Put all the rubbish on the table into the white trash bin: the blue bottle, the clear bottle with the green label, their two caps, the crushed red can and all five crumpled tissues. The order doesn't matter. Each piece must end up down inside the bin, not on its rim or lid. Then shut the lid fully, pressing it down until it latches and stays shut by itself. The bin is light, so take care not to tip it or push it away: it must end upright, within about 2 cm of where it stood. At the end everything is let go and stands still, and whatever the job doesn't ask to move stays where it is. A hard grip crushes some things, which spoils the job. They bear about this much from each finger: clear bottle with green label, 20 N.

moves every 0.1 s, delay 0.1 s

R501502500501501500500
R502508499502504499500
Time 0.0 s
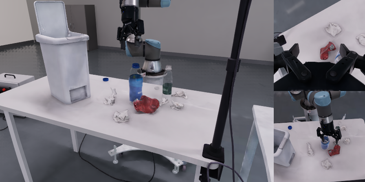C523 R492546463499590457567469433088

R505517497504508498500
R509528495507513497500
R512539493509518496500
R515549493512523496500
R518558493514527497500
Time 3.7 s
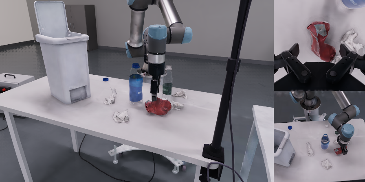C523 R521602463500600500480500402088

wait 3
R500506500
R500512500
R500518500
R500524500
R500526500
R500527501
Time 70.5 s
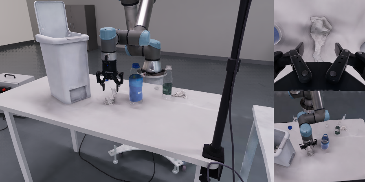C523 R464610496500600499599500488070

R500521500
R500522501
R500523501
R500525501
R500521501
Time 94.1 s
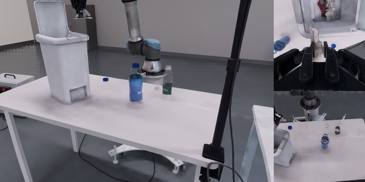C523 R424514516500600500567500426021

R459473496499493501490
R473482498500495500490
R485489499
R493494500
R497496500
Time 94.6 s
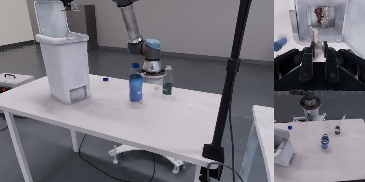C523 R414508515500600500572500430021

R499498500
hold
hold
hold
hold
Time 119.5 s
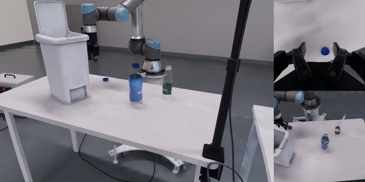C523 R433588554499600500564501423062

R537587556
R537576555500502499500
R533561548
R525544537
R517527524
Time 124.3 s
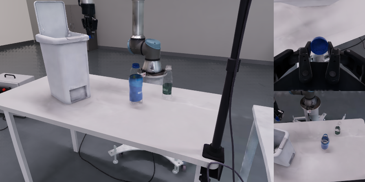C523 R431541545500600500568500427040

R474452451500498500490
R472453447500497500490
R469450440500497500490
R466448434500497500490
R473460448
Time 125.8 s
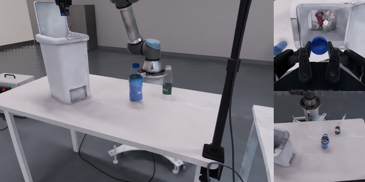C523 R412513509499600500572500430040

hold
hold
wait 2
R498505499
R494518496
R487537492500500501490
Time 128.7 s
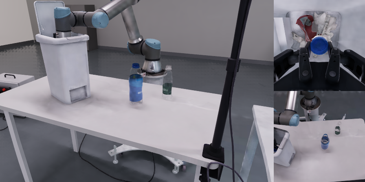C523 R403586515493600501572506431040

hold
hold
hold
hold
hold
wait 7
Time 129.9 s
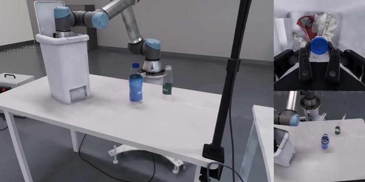C523 R403586515493600501572506431040

hold
R500499501501500500520
R500498501501500501520
R500498501501500501520
R499497500500500501520
R499488495500500500514
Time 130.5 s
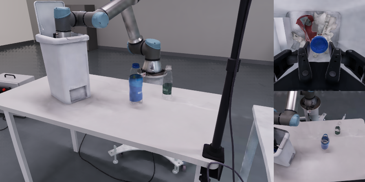C523 R403586515493600502572506431059

R498478491
R497458485
R497441480499500498500
R499428478
R501419478
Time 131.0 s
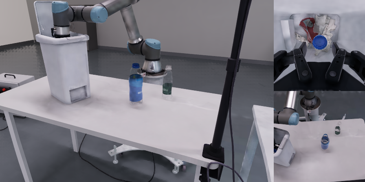C523 R402576511493600501572506431059

R504415481499500498500
R506412484
R507411488499500498529
R508410492499500499529
R517412494499505499529
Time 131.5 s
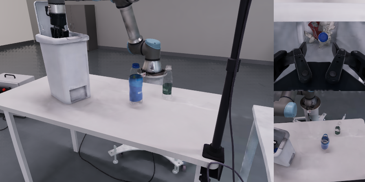C523 R403550506495600501572504431059

R526415496500510499529
R533429497500513499519
R538442499500514499505
R530460500499510500500
R521474500499507500500
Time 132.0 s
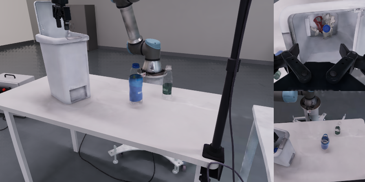C523 R412529505497600501564503423088

R512485500499504500500
R507491500
R503494500
R502496500
R501497500
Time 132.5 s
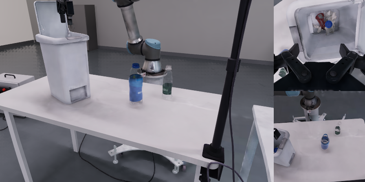C523 R415526505497600501561503421088

R500498500
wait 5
R502502498
R510504494500501500500
R522508486500503500500
R537512478500506500500
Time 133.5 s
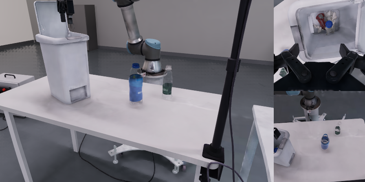C523 R416525504497600500561502421088

R553517470499508500500
R569522464499511500500
R585527461499513499500
R600532460499515499500
R612536462499516499500
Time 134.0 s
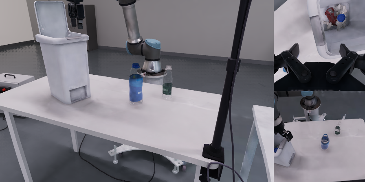C523 R435531494497600500553502415088

R622540466499518499500
R596532476499514499500
R602534483499515499500
R607537489499516499500
R619543496499517499500
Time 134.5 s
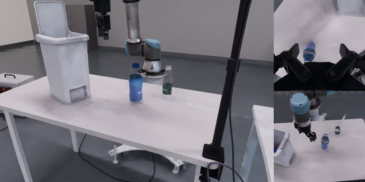C523 R467542486498600499538500408088

R596535499500514499500
R600538506500515499500
R602540513500515499500
R608544521500517499500
R611547528500518499500
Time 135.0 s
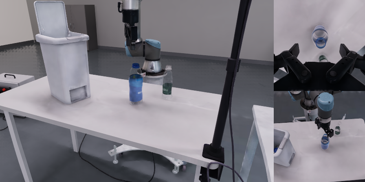C523 R499553487499600499523500403088

R607547534500518499500
R598545539500517499500
R587542541500516499500
R575538540501514499500
R562533537501512499500
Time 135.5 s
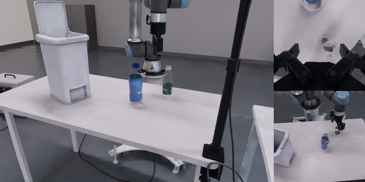C523 R528567497499600499505499400088

R548527531501510500500
R534520524500507500500
R521513516500504500500
R512508509
R506504505
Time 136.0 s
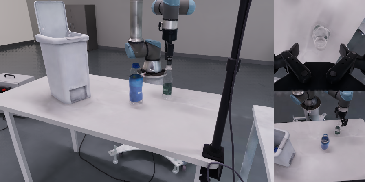C523 R540573505500600500497500400088

R503502502
R501501501
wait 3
R500503501
R500504500
R500506500
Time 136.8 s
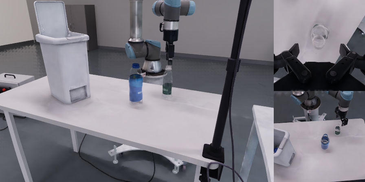C523 R541574506500600500497500400088

R500507500
R500507500
R500507500
R500507500
R500506500
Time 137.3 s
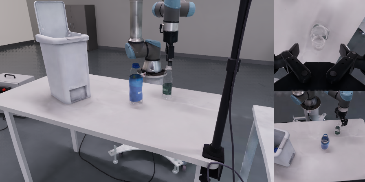C523 R541575506500600500497500400088

R500506500
R500506500
R500506500
R500506500
R500505500
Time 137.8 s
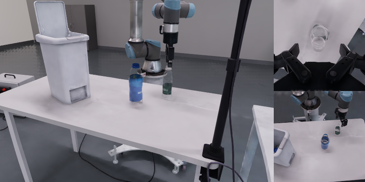C523 R541577506500600500497500400088

R500505499
R500505499
R500505499
R500505500
R499505500
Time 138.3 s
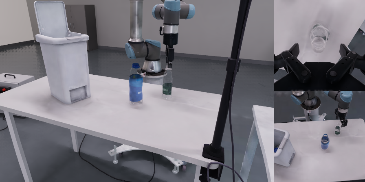C523 R541578506500600500497500400088

R499504500
R499503500500500500460
R500502500500500500460
R500502500500500500460
hold
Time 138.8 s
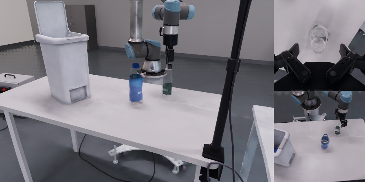C523 R541579506500600499497499400077

R500501500501500500460
R500500500501500500465
R500500500500500500479
R500499499500500500481
R500499499500500500488
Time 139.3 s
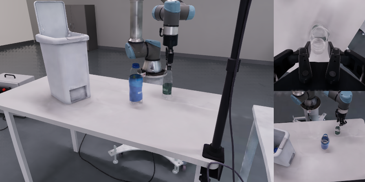C523 R541579506500600500497500400032

hold
hold
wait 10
R500493500
R500486500
R498470501499502500500
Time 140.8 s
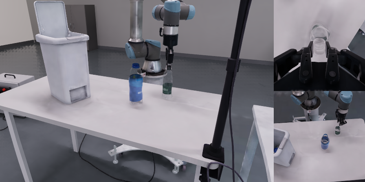C523 R541579506500600500497500400029

R496454500499503500500
R487437501497508500500
R479425502496512501500
R468418504495516501500
R473435504496513501500
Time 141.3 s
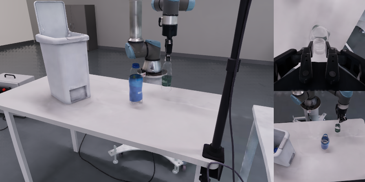C523 R538563506499600498490498401029

R466435505495514501500
R459436506495515501500
R450432507494517501500
R441430508494519501500
R453446507495515501500
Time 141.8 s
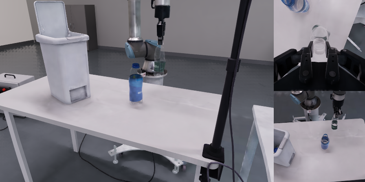C523 R526543507498600494474493404029

R449446508495515501500
R445447509495516501500
R437444510494517501500
R429442511494519501500
R444455509495515501500
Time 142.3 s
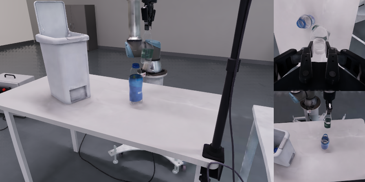C523 R509527509495599489458488410029

R441455509495515501500
R438455509495516501500
R431452510494518502500
R424450511494519502500
R441461509495515501500
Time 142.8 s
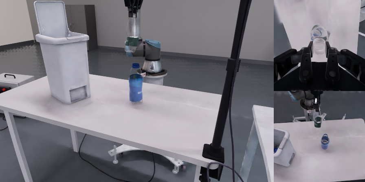C523 R490513512492598485444482419029

R439460509495515501500
R436459510495516501500
R429455510495517501500
R423451511494519502500
R440462509495515501500
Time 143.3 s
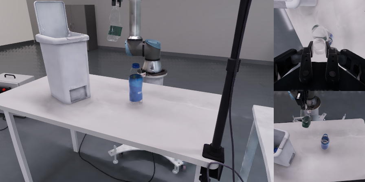C523 R470501514488597481431478431029

R438461509495515501500
R436459510495516501500
R429455511495517501500
R424451511494519501500
R440462509495515501500
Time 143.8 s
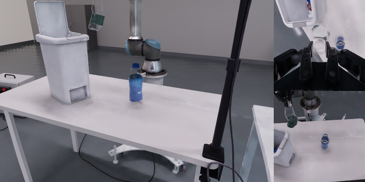C523 R450488517483596478421474445029

R439461510495515501500
R436460510495516501500
R430455511495517501500
R433457510495517501500
R438461510495515501500
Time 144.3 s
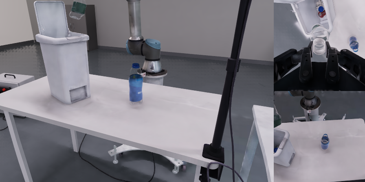C523 R430475519478595477413470460029

R456473507497511501500
R471483505498507501500
R484490503499504500500
R492495502
R496497501
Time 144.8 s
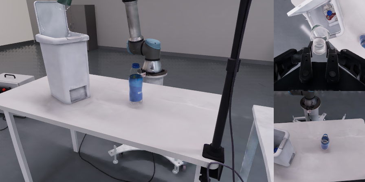C523 R419469521475594476410469469029

hold
hold
hold
hold
hold
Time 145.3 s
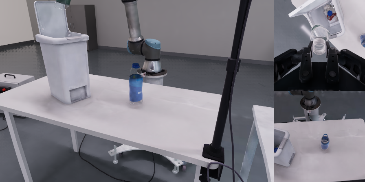C523 R418468521475594476410469470029

hold
R496520493504501500500
R484569479513502498500
R471636466526504496500
R474627468525504496500
R480602476520503497500
